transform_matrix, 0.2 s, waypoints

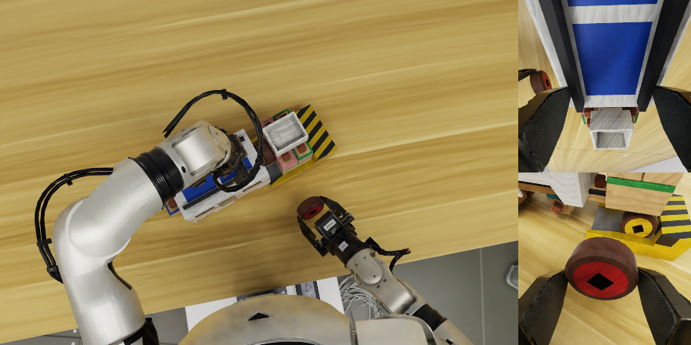R 197 -127 75, 76 38 -53, 50 -86 11, 53. L 298 -5 176, 10 -24 -97, 95 31 2, 64. Camera 126 -11 894, 19 -4 -98, -18 -98 0
right matrix: 0.411 0.503 0.761 0.197 0.353 -0.857 0.376 -0.127 0.841 0.114 -0.529 0.075; gripper: 0.053
left matrix: -0.294 0.950 0.102 0.298 0.920 0.310 -0.241 -0.005 -0.261 0.023 -0.965 0.176; gripper: 0.064

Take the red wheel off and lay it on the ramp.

right matrix: 0.553 0.536 0.638 0.197 0.424 -0.840 0.339 -0.134 0.718 0.083 -0.692 0.078; gripper: 0.013
left matrix: -0.294 0.950 0.102 0.299 0.921 0.311 -0.234 -0.003 -0.254 0.025 -0.967 0.174; gripper: 0.023
